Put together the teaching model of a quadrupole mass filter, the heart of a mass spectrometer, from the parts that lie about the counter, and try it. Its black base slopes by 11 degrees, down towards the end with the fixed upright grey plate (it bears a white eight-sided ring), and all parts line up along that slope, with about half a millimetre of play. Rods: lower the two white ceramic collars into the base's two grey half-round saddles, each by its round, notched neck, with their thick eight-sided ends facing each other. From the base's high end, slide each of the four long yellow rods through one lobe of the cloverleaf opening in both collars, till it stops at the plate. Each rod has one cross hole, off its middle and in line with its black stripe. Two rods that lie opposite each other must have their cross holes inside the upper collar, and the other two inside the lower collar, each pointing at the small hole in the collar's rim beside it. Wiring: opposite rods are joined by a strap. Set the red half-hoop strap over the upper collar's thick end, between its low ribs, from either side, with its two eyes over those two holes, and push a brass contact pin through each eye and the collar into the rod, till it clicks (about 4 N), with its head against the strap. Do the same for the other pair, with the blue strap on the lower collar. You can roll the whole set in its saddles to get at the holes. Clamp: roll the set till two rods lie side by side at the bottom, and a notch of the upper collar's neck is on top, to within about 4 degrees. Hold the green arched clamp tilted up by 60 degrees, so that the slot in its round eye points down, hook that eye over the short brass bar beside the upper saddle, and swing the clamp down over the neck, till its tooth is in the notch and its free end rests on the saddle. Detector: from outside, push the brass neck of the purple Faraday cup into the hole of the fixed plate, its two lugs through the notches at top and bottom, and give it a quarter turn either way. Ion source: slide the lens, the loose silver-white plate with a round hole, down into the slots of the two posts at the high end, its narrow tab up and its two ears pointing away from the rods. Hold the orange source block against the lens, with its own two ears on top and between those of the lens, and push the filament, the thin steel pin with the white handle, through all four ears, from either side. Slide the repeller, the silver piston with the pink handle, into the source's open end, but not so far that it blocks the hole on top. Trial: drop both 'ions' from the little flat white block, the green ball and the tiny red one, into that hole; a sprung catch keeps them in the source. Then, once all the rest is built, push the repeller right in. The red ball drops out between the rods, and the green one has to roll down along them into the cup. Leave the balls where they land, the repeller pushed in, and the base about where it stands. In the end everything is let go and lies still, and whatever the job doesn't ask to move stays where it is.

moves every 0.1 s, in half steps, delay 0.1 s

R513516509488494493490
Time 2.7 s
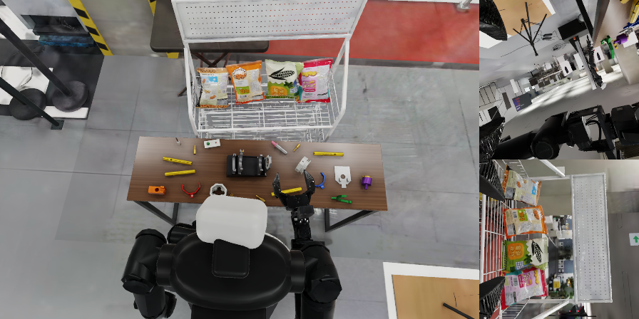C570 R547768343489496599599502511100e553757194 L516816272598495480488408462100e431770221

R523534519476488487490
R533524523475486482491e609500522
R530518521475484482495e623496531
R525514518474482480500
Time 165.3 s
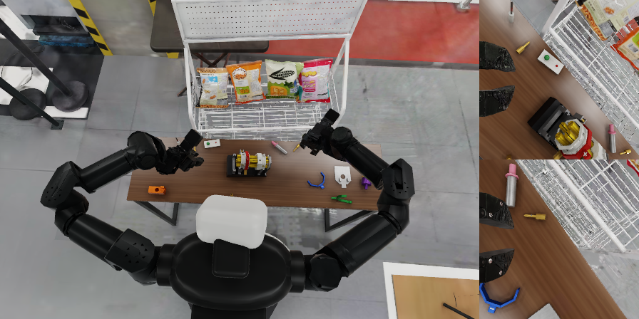C570 R574803373506599513579503439029e607708294 L456788358525589538570510430020e374710293

R471526549501506496500e455530542
R482520542501506496500e464530530
R489522530
R497524519
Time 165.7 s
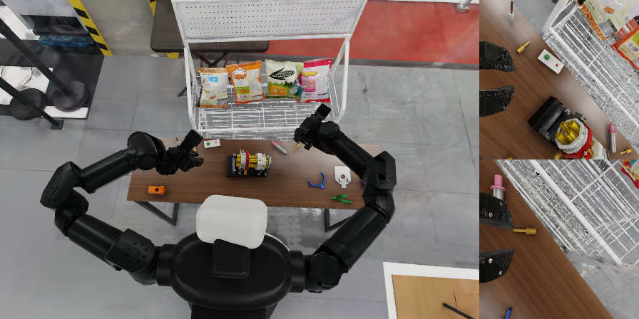C570 R569808381509599513577501437029e599712302 L456788358525589538570510430020e374710293

R502524514
R501520510
R500516508501502498500
R500514508e492522502
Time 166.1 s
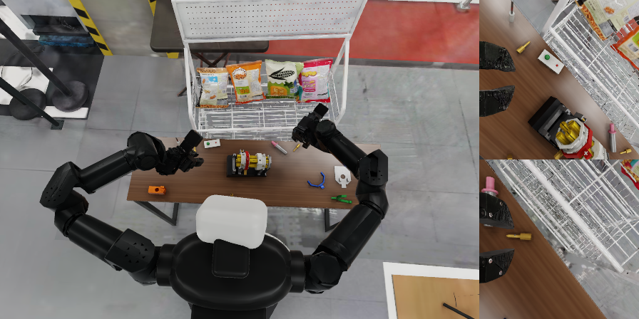C570 R568812384509599513577501436029e596714304 L456787358525589538570510430020e374710293

R500514506e490524502
R498514507
R498512509
R500508506
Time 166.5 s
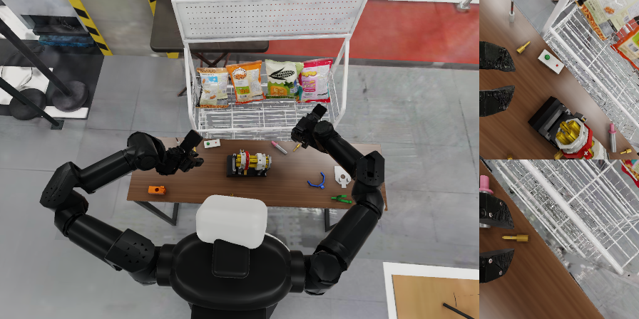C570 R568815385510599513577501436029e594717305 L456787358525589538570510430020e374710293

R501504504
hold
hold
hold
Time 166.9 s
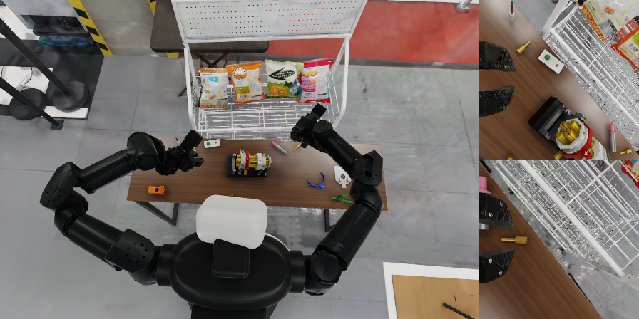C570 R568815386510599513577501436029e593718305 L456787358525589538570510430020e374710293

hold
R504518501500504498500
R505530503500506498500
R506532500500506498500
R509526502
R507522502
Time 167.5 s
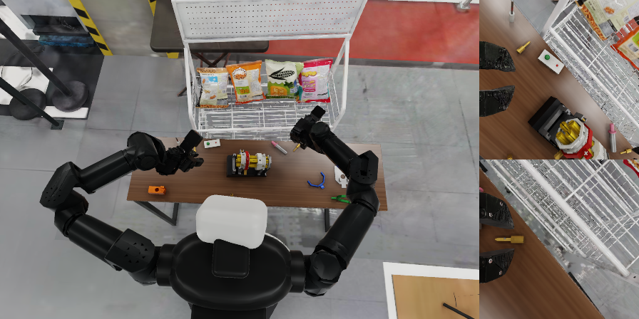C570 R568820387511598513575500433029e591720306 L456787358525589538570510430020e374710293

R504518501
R502516501
R502510501
R504510499
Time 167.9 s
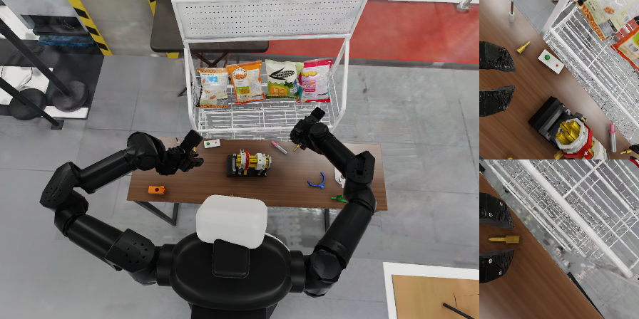C570 R569824387512598513574500433029e589722307 L456787358525589538570510430020e374710293

R504512501e495516497
R502514501e493518498
R498508500499502502471
R500502500500502500471
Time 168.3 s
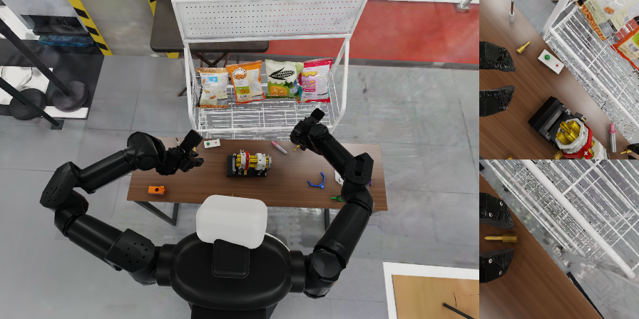C570 R569826387512598513574500433025e588724306 L456787358525589538570510430020e374710293

R500500500500502500479
R500500498500500500489
R498500499500500500489
R498500499500500500489
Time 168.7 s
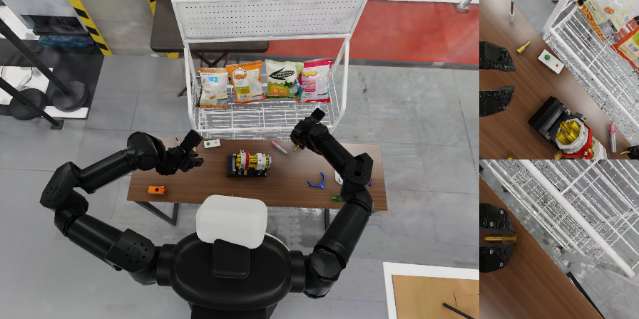C570 R569826387512598513574500432011e588725307 L456787358525589538570510430020e374710293

hold
hold
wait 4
R496472499500496502490
R492444500502494501490
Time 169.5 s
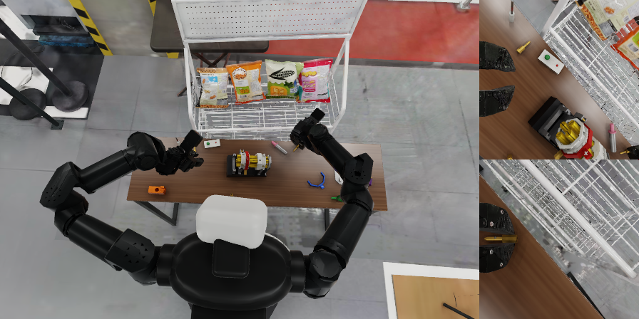C570 R569826387512598513574500433011e589724306 L456787358525589538570510430020e374710293

R455426503509484504490
R416426501514474505490
R406448495512470505490
R417464496512474505490
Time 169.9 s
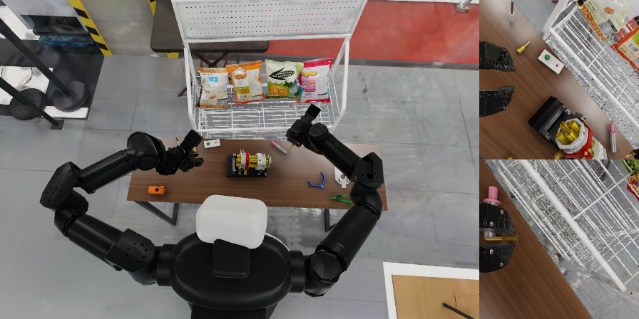C570 R559814386508598519582505443011e594720304 L456787358525589538570510430020e374710293

R427474496511476503490
R456482499507486502490
R454484499507484504490
R440482499511478503490
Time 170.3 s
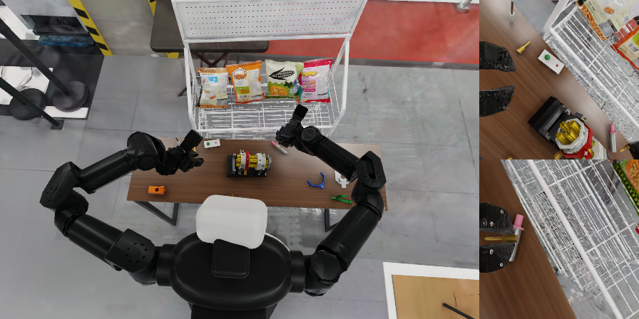C570 R547810385503596526589510455012e595718304 L456787358525589538570510430020e374710293

R429482495511476503490
R426484494509476504490
R426484494509476504490
R426484494512476505490
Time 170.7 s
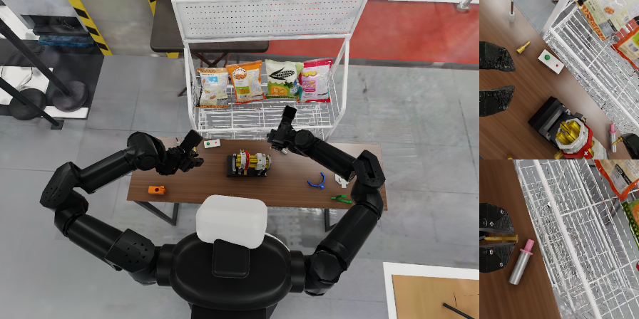C570 R534807384496594533594514470012e594718305 L456787358525589538570510430020e374710293

R426486494511476503490
R428486493509478504490e481490515
R430486493507480504490
R454488497506486500490
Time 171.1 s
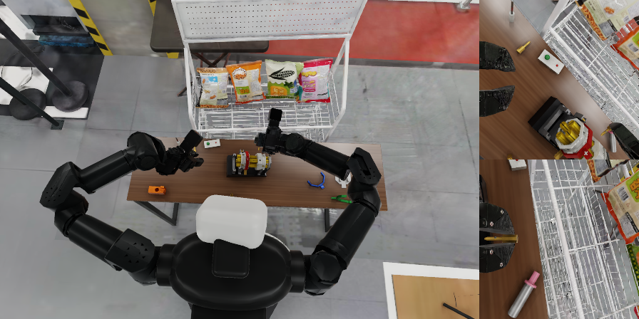C570 R520804383487592538597519487012e591718307 L456787358525589538570510430020e374710293

R460490498504488501490
R465490499504490501490
R469490500504492501490
R473492499502494501490
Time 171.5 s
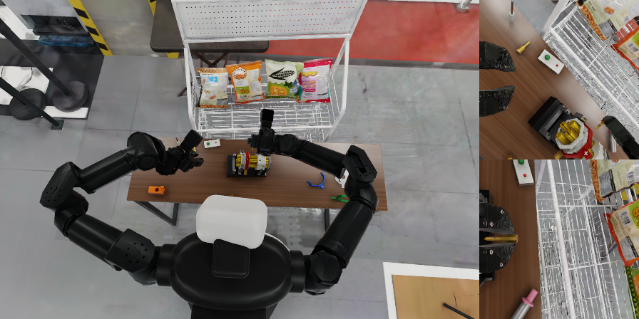C570 R512803382484590540598520495012e589717308 L456787358525589538570510430020e374710293

R477492500
R482492501502496501490
R484492502
R482492502502496501490
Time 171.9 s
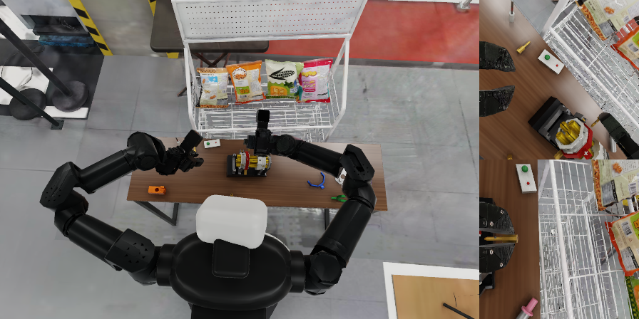C570 R509802382482590540598520498012e587717309 L456787358525589538570510430020e374710293

R482490501
R488492501502496500490
R492494502
R497496503
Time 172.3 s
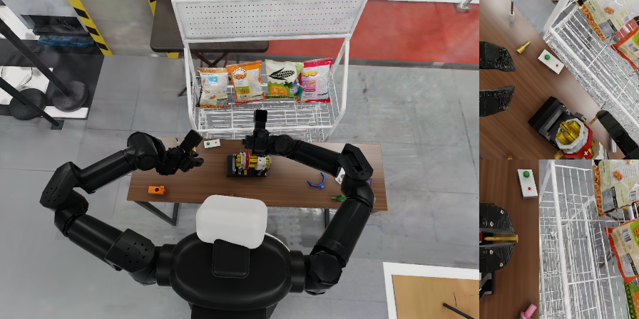C570 R506801382481589541598521500012e587717310 L456787358525589538570510430020e374710293

R499496502
R499496502
R499498502
R499498502
R499498502
R499498502
R499498502
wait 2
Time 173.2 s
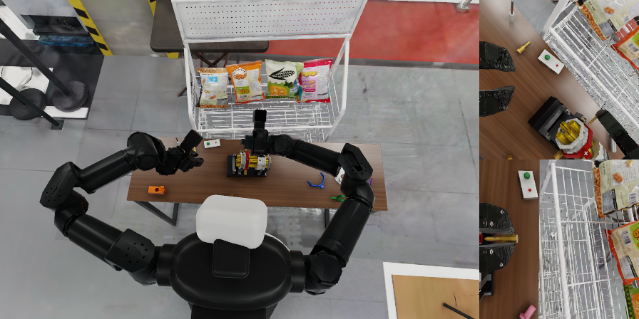C570 R506801382481589541598520500012e586717310 L456787358525589538570510430020e374710293

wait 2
R501500498
R500502494500502502490
R500502492
R497504488
R497502488
R498504490
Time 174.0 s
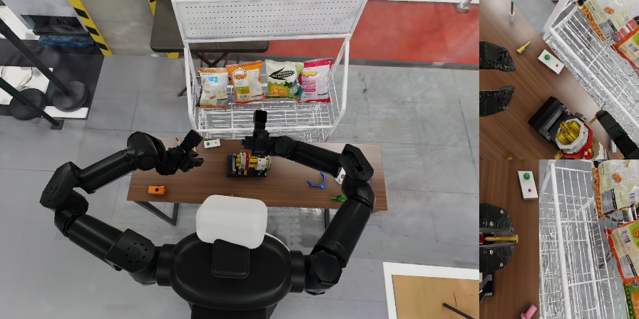C570 R506801381481589541598521500012e587717309 L456787358525589538570510430020e374710293

R498504490
R497504488
R498504486
R500504485
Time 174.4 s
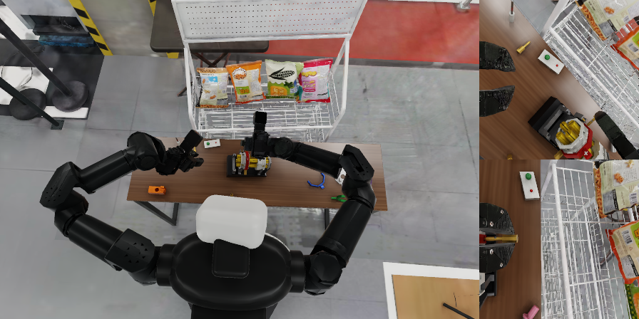C570 R506801380481589542598521500012e588717309 L456787358525589538570510430020e374710293

R498504486
R498506486
R498506486
R498506484
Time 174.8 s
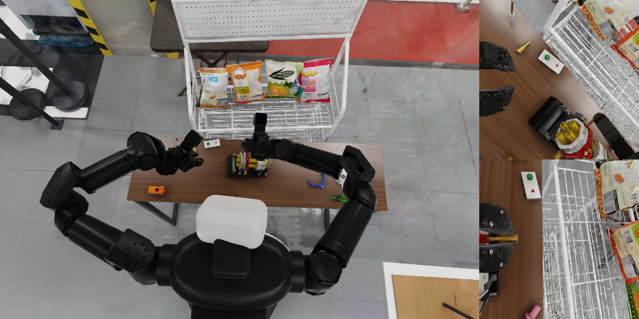C570 R506801379481589542598521500012e588718309 L456787358525589538570510430020e374710293

R498506484
R498506486
R498508486
R498508486
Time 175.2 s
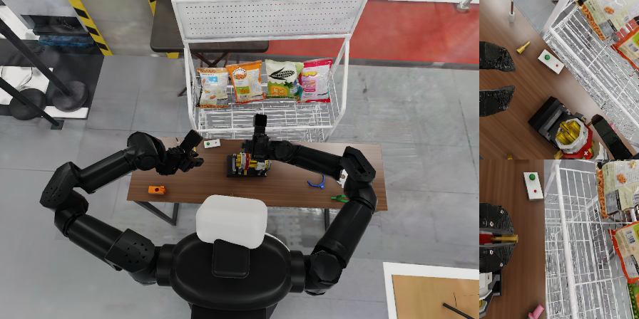C570 R505801377481589542598521500012e589718308 L456787358525589538570510430020e374710293

R500508484
R499508482
R498508486
R499506490
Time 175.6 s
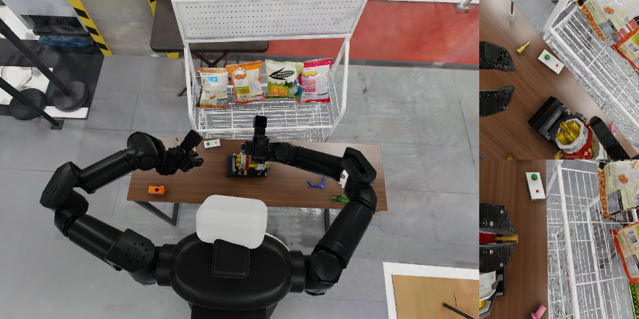C570 R505802376481589542598521500012e589718308 L456787358525589538570510430020e374710293

R499506490
R499506490
R499506490
R499506490
R499506494
R499504496
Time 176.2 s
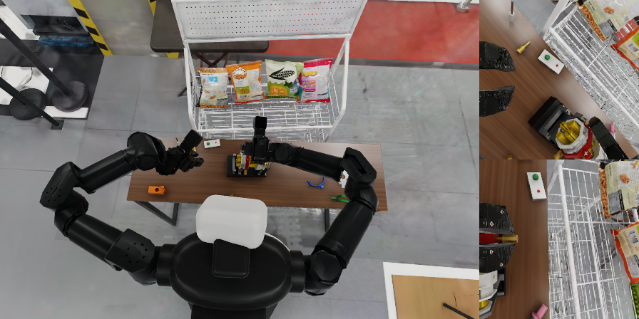C570 R505802376481589542598521500012e590719307 L456787358525589538570510430020e374710293

R499504496
R499504496
R499504496
R499504496
R500502498
hold
R500500500
hold
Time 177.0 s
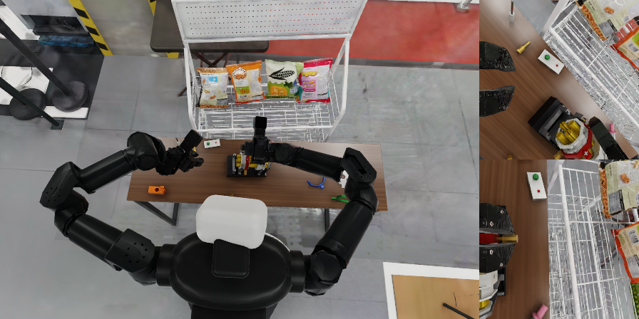C570 R505802375481589542598521500012e590719307 L456787358525589538570510430020e374710293

R500498502
R501496504
R500498502
R500498502
